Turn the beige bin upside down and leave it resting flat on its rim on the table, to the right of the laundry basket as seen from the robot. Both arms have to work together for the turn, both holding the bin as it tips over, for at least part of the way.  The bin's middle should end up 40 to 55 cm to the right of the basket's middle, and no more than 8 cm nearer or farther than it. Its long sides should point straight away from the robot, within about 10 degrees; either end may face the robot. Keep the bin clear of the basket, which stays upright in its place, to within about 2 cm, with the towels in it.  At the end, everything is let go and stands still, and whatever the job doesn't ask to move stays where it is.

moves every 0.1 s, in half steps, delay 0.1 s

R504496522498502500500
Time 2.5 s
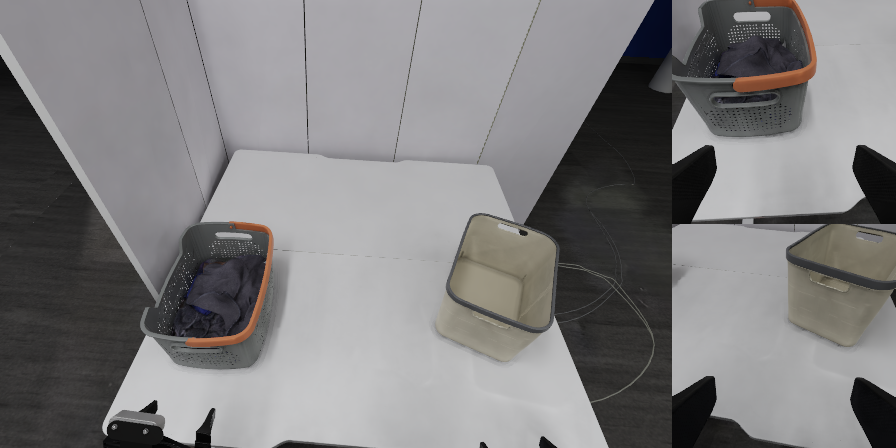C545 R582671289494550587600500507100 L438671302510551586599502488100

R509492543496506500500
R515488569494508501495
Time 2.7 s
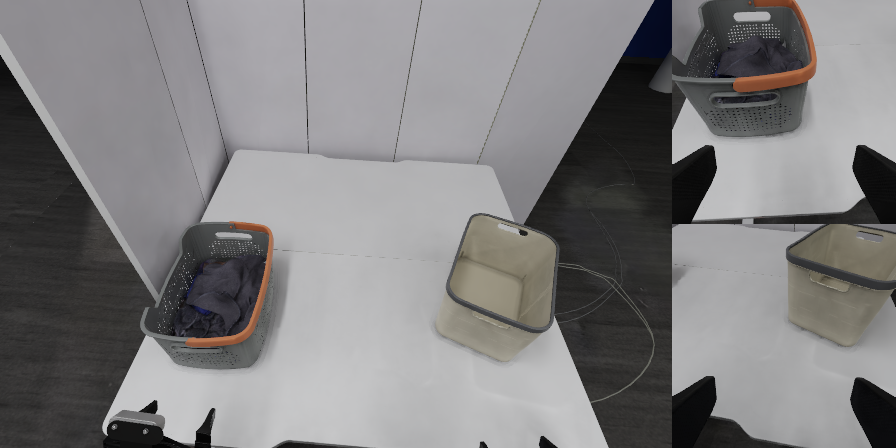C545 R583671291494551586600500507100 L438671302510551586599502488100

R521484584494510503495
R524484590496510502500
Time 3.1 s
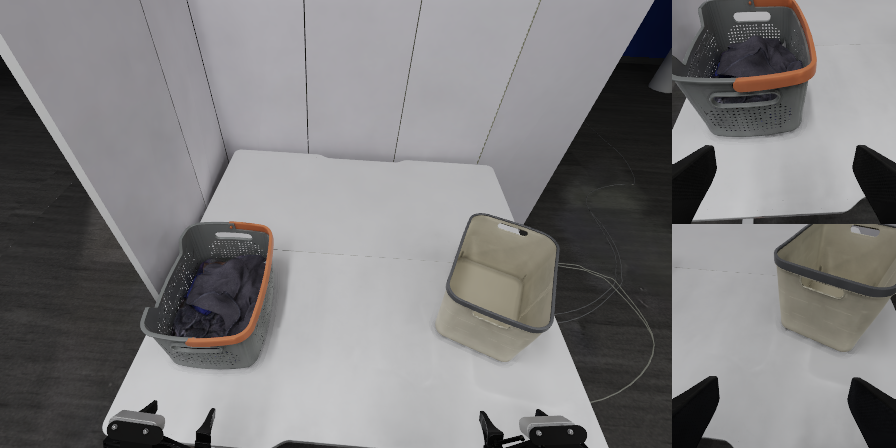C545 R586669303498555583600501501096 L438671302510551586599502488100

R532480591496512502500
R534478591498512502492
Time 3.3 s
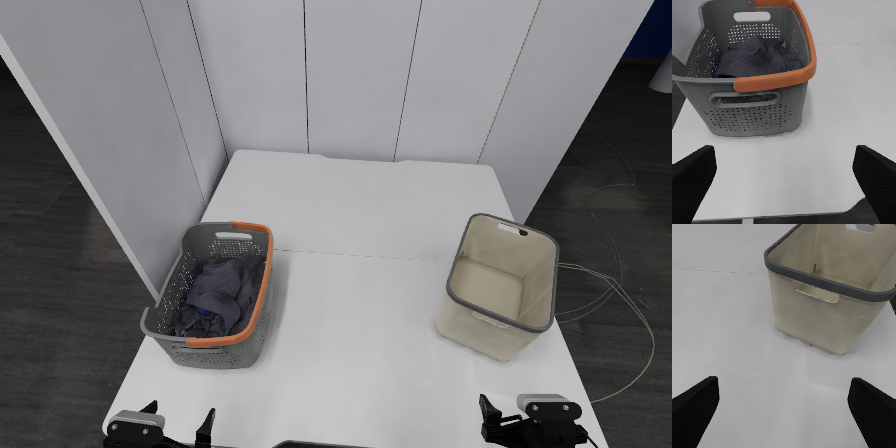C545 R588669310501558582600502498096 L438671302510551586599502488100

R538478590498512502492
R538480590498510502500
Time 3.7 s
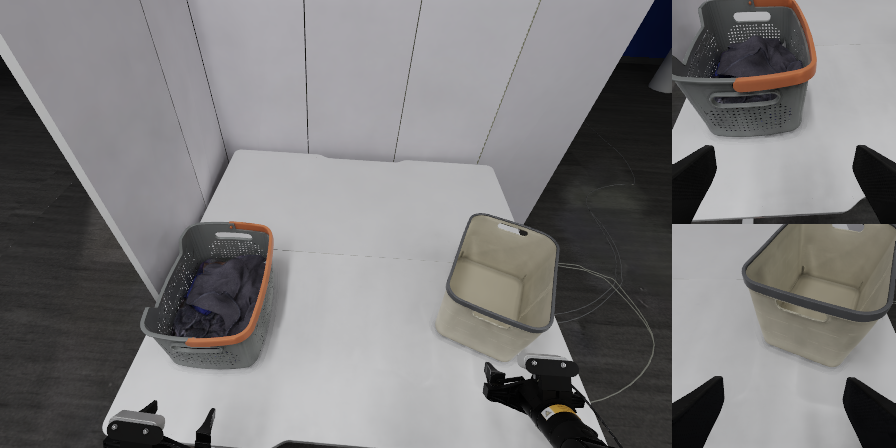C545 R593667323505561579600503492088 L438671302510551586599502488100

R546488588496512502500
R550488587496512502493
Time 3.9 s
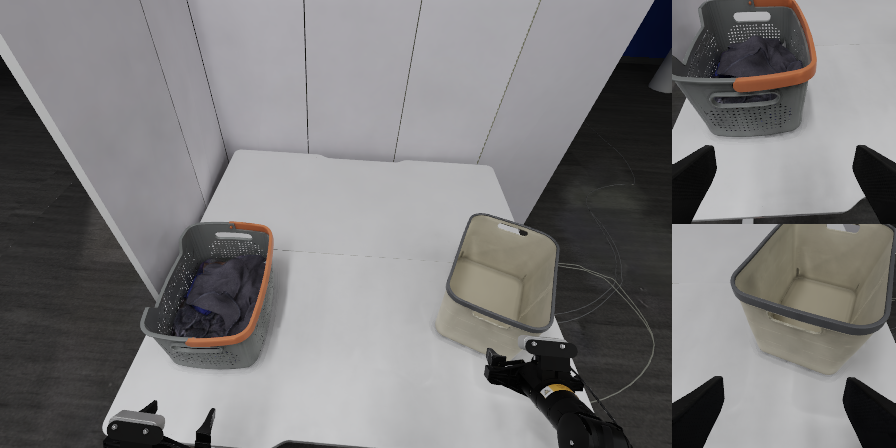C545 R596667330506562578599504489088 L438671302510551586599502488100

R551490585496512502493
R553492585496512502500
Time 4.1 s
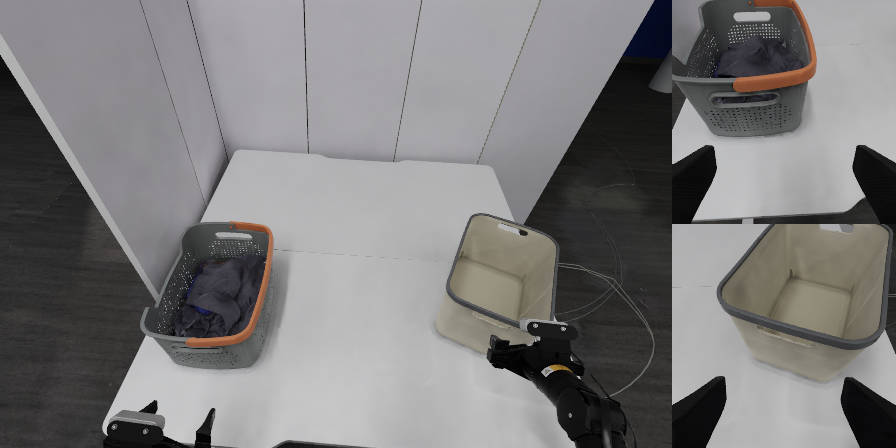C545 R600666336508564576599504486082 L438671302510551586599502488100

R555494583496512502495
R557498582496512502495
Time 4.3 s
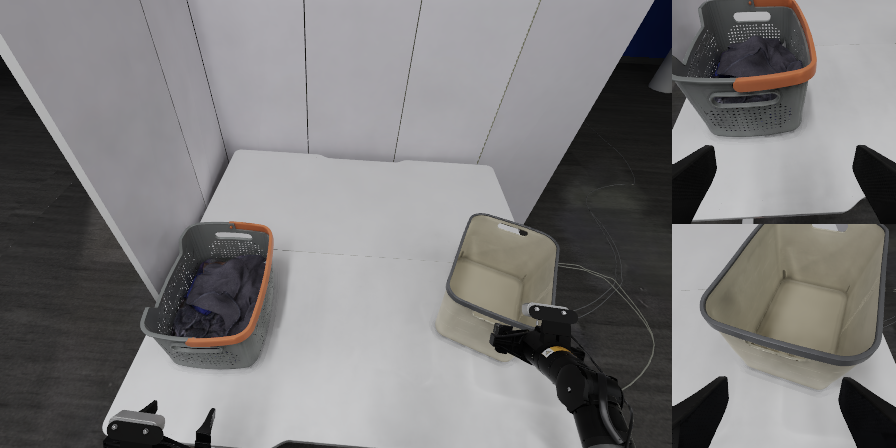C545 R604667343510567574598504483080 L438671302510551586599502488100

R559496580498514502500
R561500580498514502500
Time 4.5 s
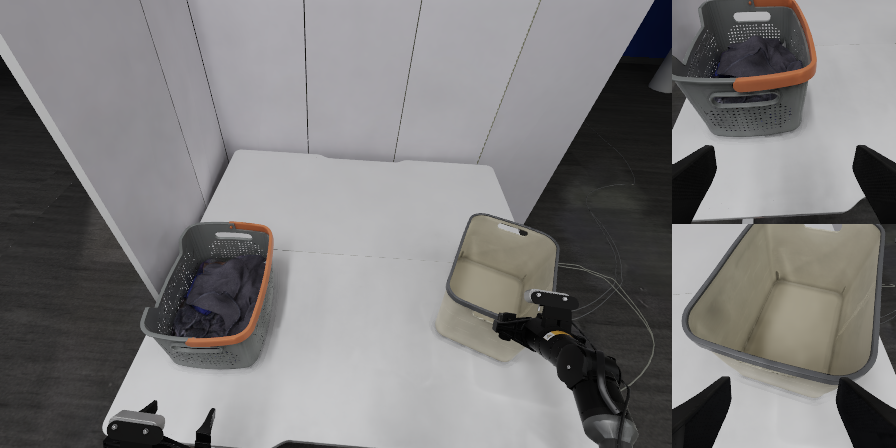C545 R608667349511568572598505481078 L438671302510551586599502488100

R565502578496514504500
R566502575496512502500
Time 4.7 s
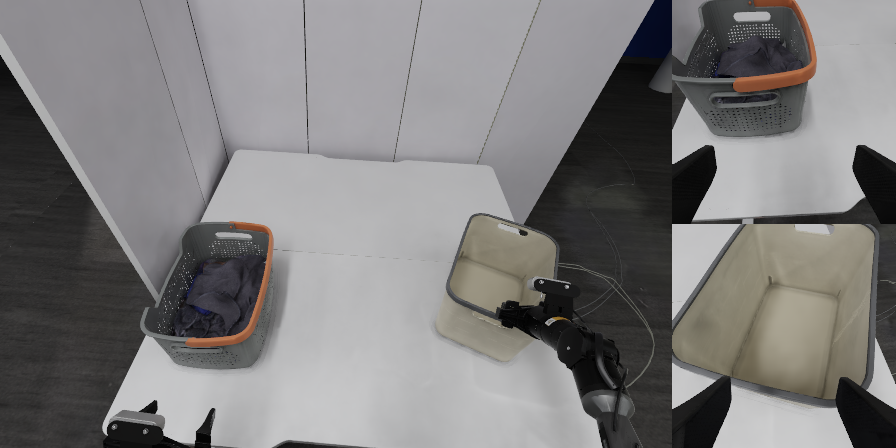C545 R612668355513569571597506477078 L438671302510551586599502488100

R568506573496512502493
R568510567494512505493
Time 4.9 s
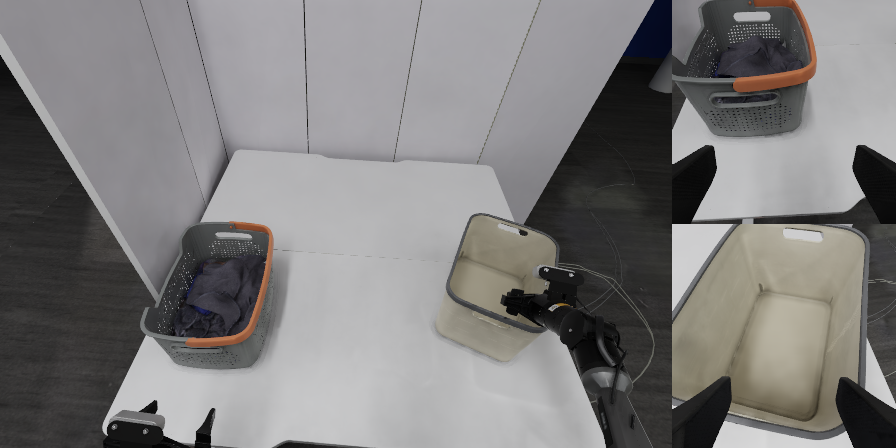C545 R617667362515569570596506474074 L438671302510551586599502488100

R567514563492512505500
R569516561490512505500
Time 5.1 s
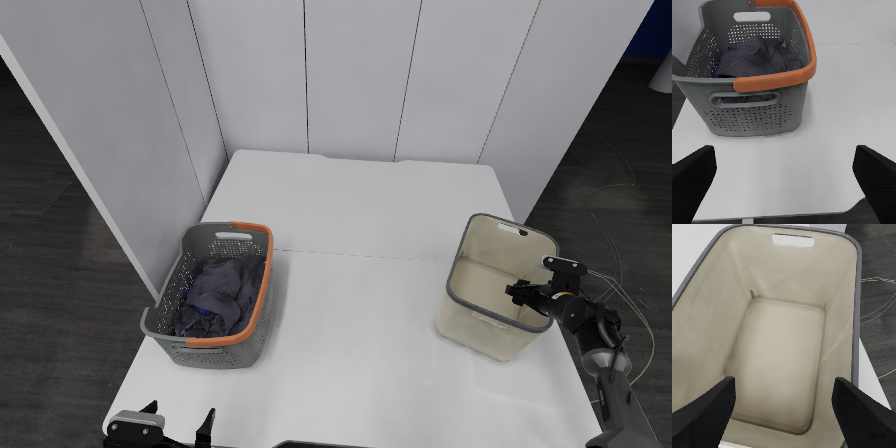C545 R622668367516571569596506471071 L438671302510551586599502488100

R571518561490512505500
R573518559492514505500
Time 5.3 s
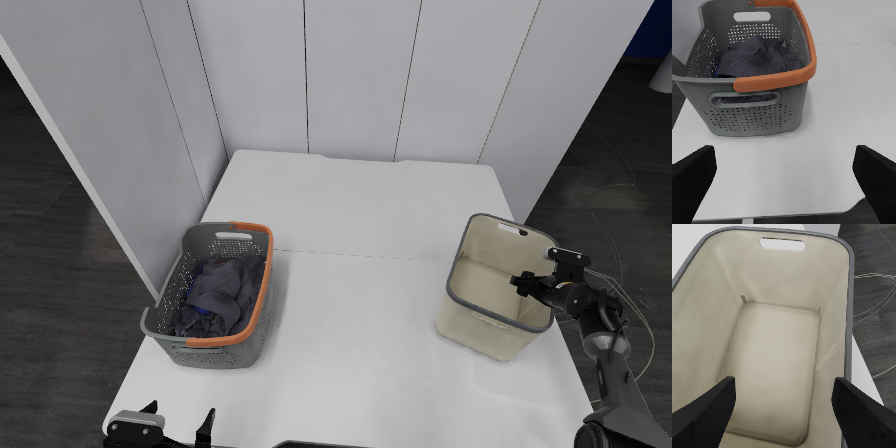C545 R627669372517572567595507468071 L438671302510551586599502488100

R574520556492514505493
R576520554492512505493
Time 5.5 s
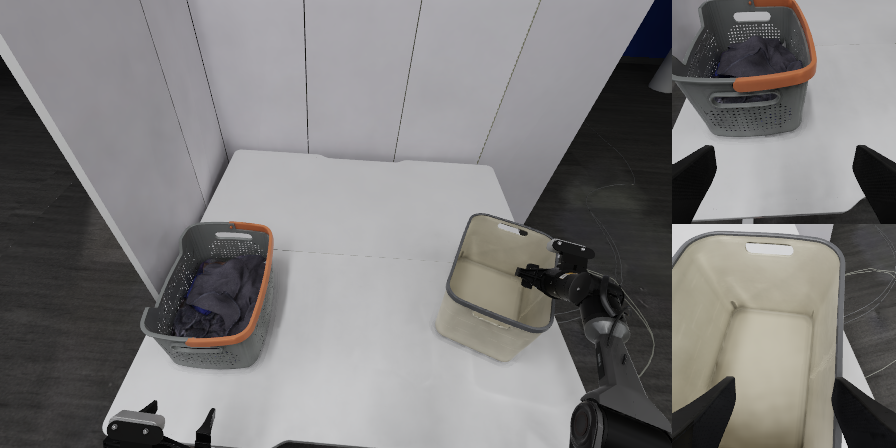C545 R633670377518574565593508465068 L438671302510551586599502488100

R574520548492512505500
R552518531494508503500
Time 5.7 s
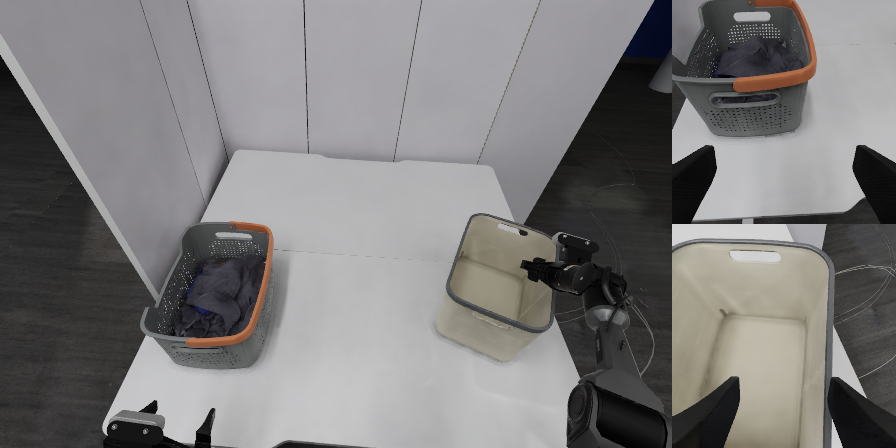C545 R639671382519575563592508462065 L438671302510551586599502488100

R545518525494508503500
R543516524494506503500
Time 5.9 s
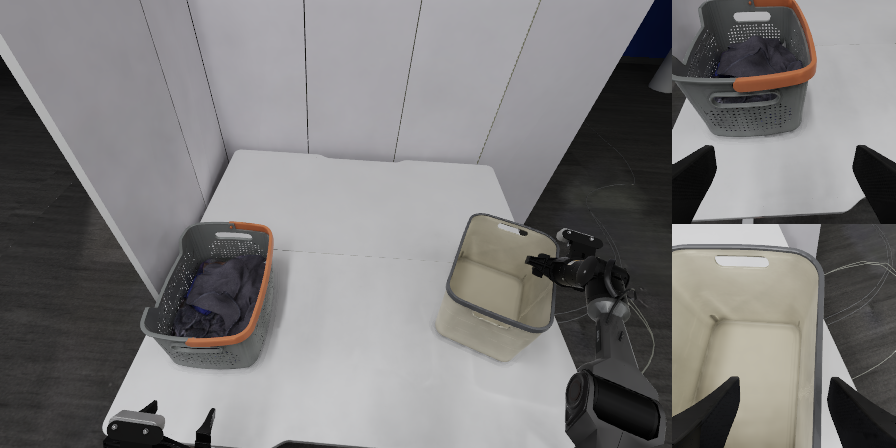C545 R642672384520576562592508461065 L438671302510551586599502488100

R545514523494508503500
R540514520494508503500
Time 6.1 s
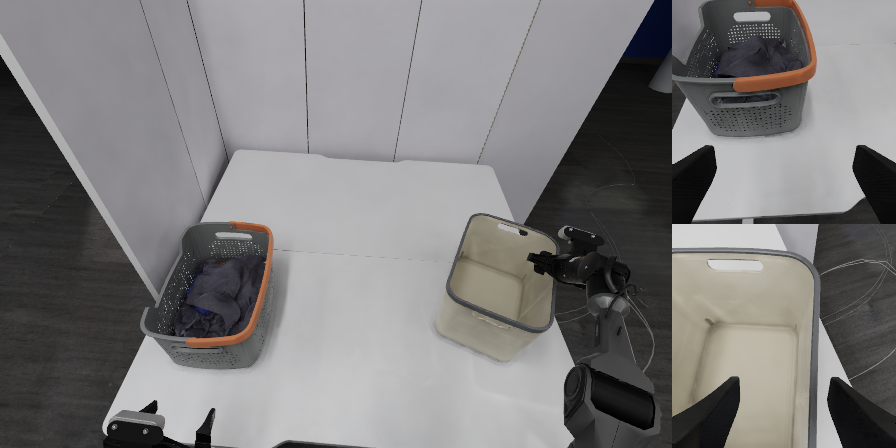C545 R645673387520577561591508460065 L438671302510551586599502488100

R534514515496506502500
R525512507
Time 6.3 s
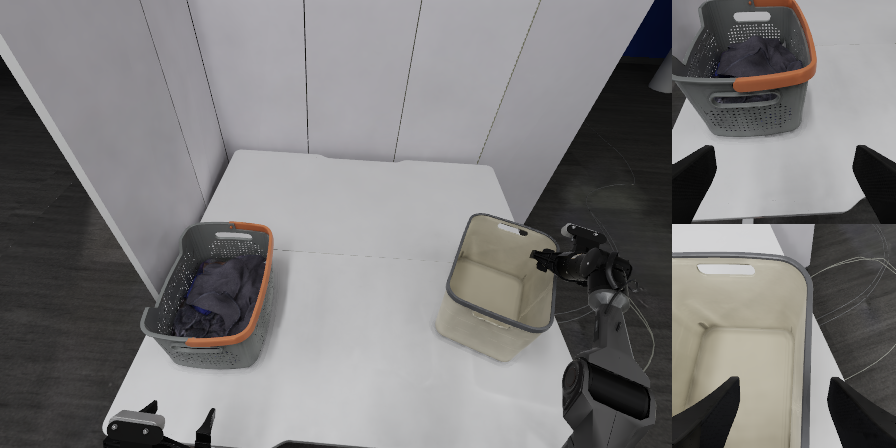C545 R647674388521577560590508458065 L438671302510551586599502488100

R523510506498504502495
R523510508498504502495
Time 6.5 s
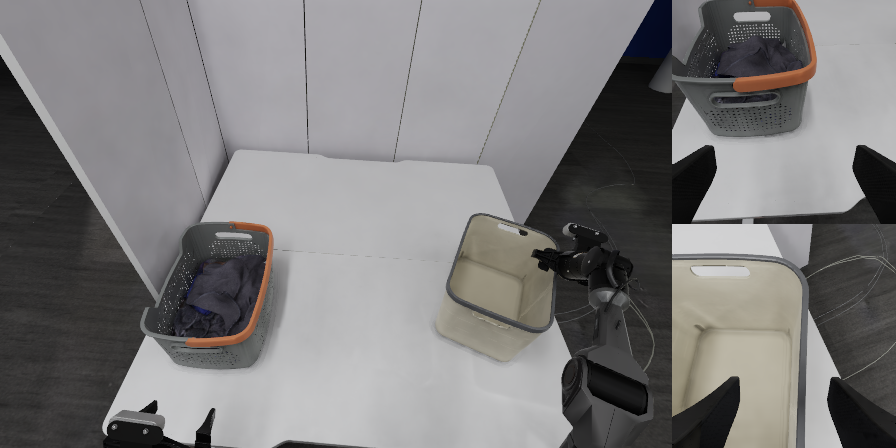C545 R648674389521577560590508458063 L438671302510551586599502488100

R523510510
R523510510
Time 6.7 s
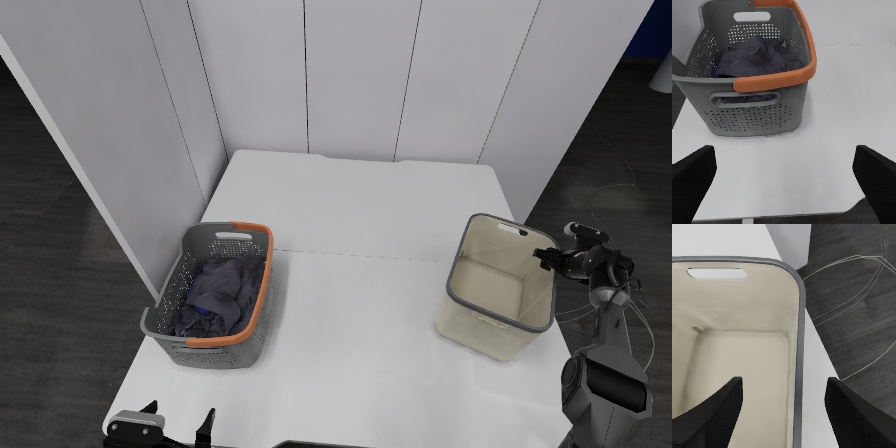C545 R649674389521578559590508457060 L438671302510551586599502488100

R523510508496504502500
R519510504
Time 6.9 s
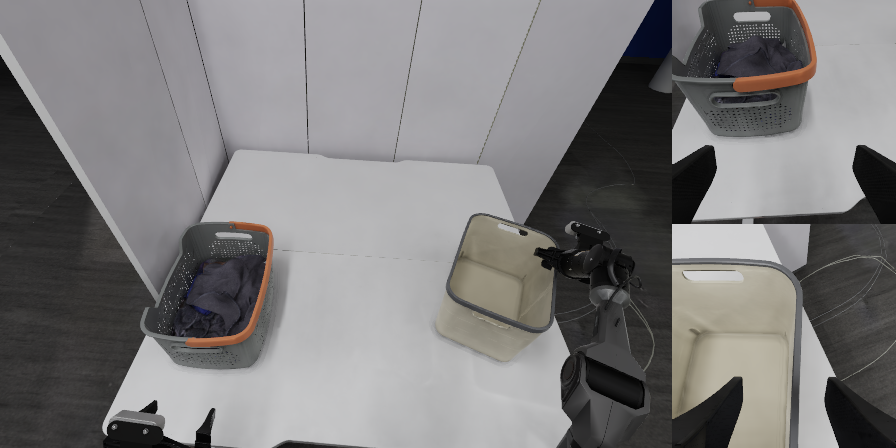C545 R651675390521578559590508457060 L438671302510551586599502488100

R514508501
R510508499
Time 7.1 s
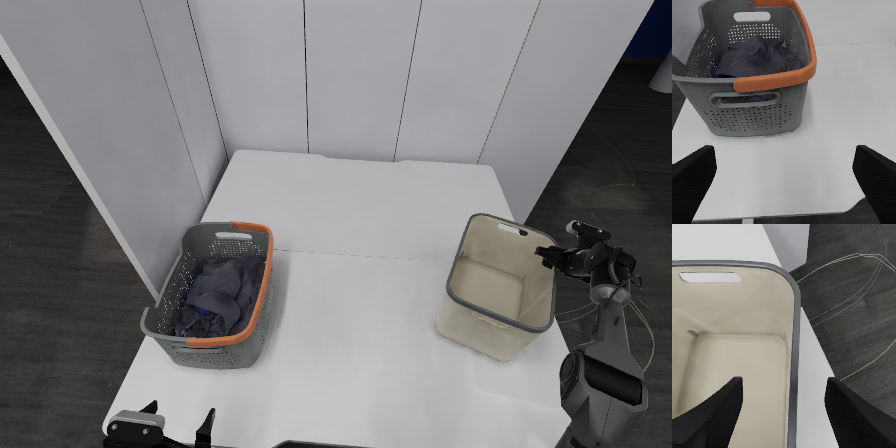C545 R651675391521578559590508457060 L438671302510551586599502488100

R510506499
R510506499
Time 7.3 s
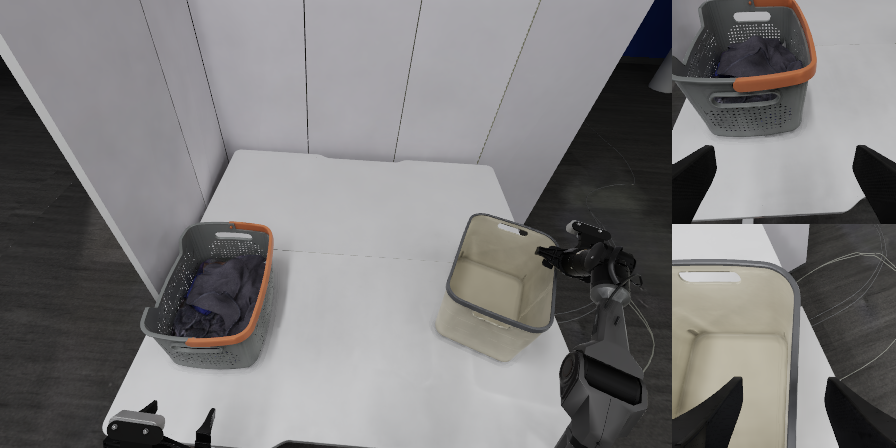C545 R651675391521578558590509457060 L438671302510551586599502488100

R510508499
R508506499
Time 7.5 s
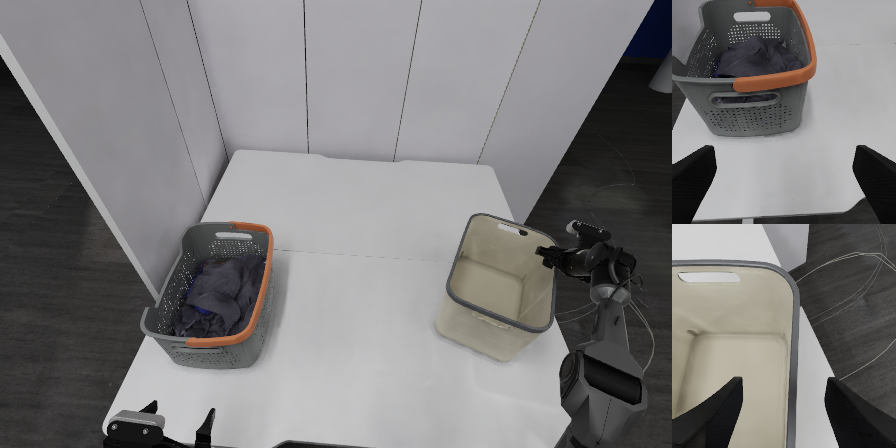C545 R652675391521579558589509456060 L438671302510551586599502488100

R506504499
hold
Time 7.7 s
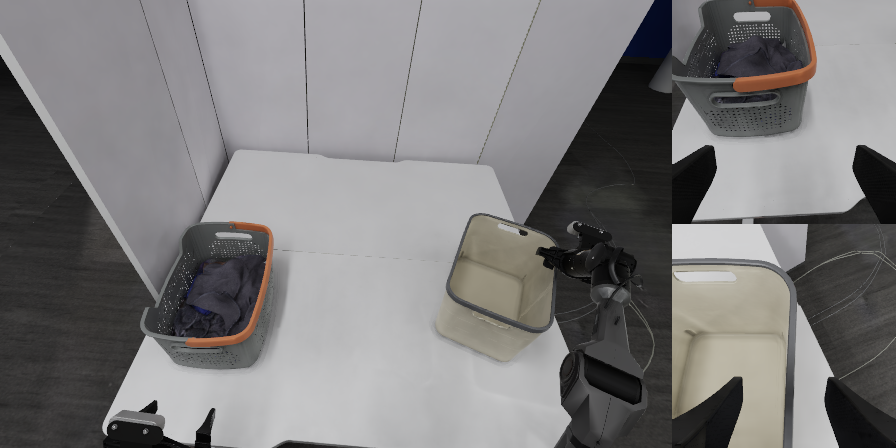C545 R652676391521579558589509456060 L438671302510551586599502488100

hold
hold
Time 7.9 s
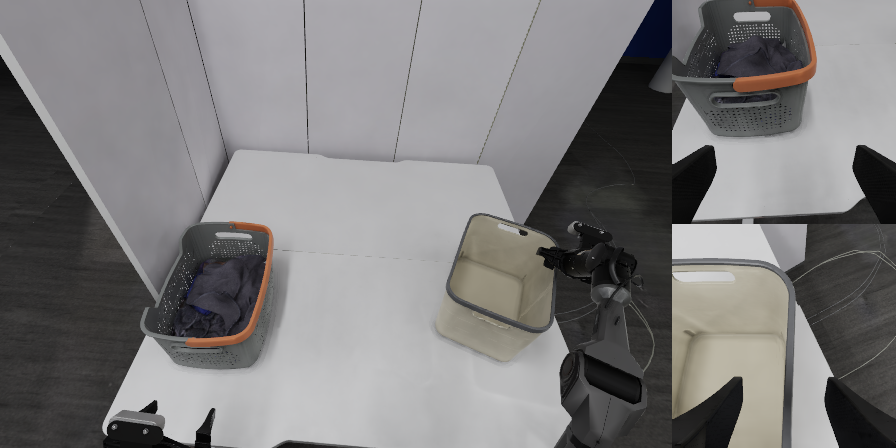C545 R652676391521579558589509456060 L438671302510551586599502488100

hold
R505516508496500502500
R510534517490500505500
R515556525485502508481
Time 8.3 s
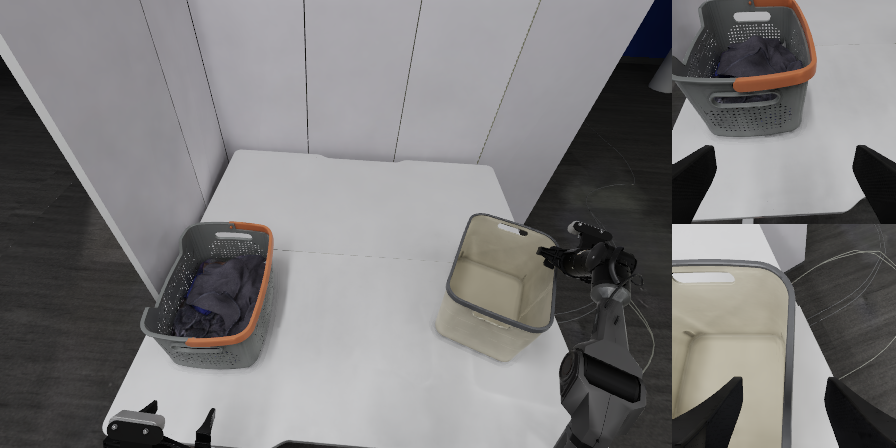C545 R653677392521580557589509455060 L438671302510551586599502488100

R517572528481502510481
R515564525487502507475
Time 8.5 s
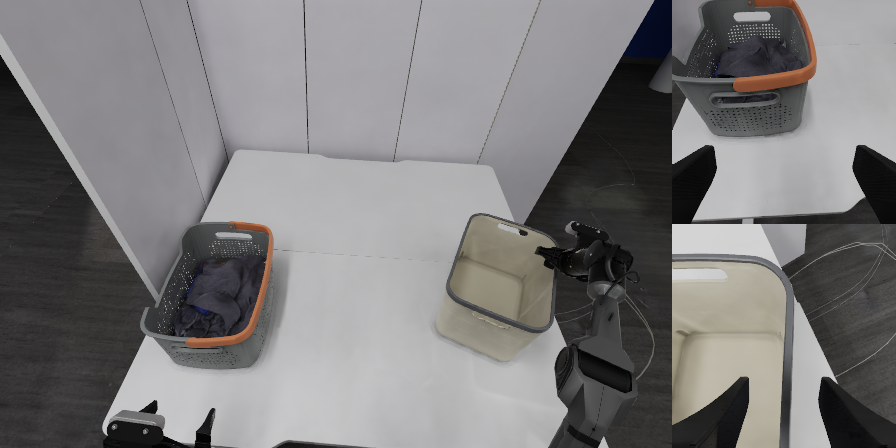C545 R655683395519583553588509454043 L438671302510551586599502488100

R510550517492500503484
R505526510498500500466 L500498516498500498500
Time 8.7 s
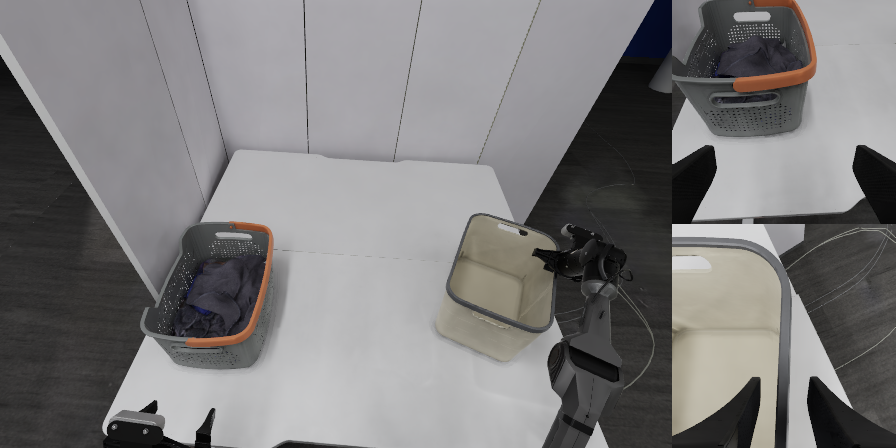C545 R656688396518585550588509454028 L438671302510551586599502488100

R503506506500500500473 L499494532496500498500
R486496499502498500487 L502488558492500497495
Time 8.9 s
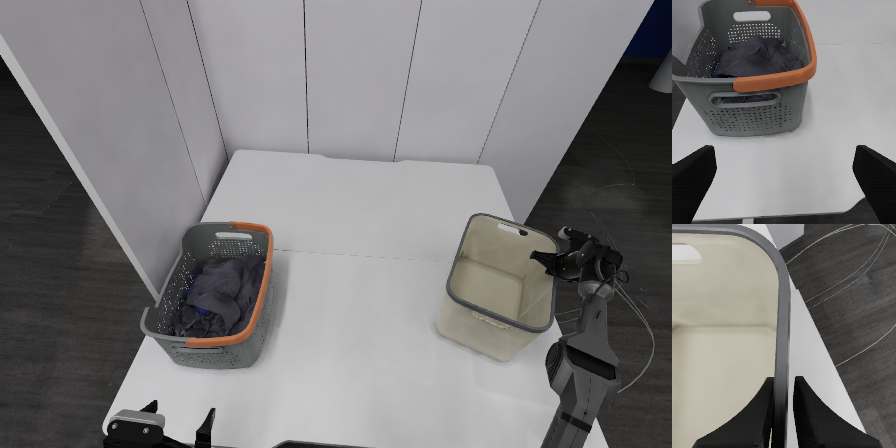C545 R656690396517585549588509454005 L438671304510552585599502487100

R471496495502496498500 L506484578489500495495
R463496494502494498500 L508482580489500493500
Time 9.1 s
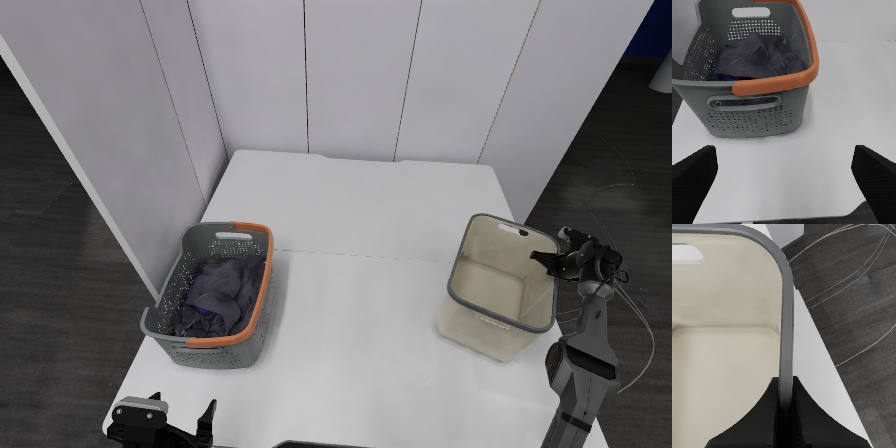C545 R656690395518585549588509453005 L438671309510556582599500487096

R443496490502490500500 L513480583491500493495
R418498487502488500496 L519480584491498495495
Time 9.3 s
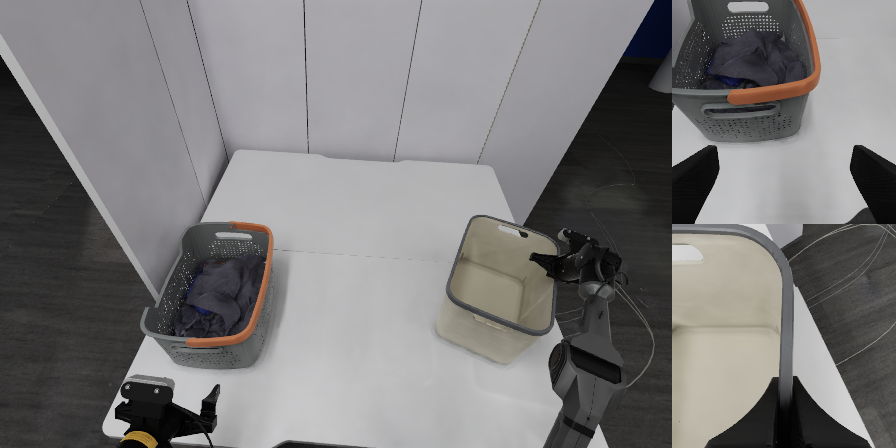C545 R654690394518585549588508453005 L439670315511559580599498487094

R410496487502486500496 L519480580491498495500
R400496489502484500496 L527482580491498495495
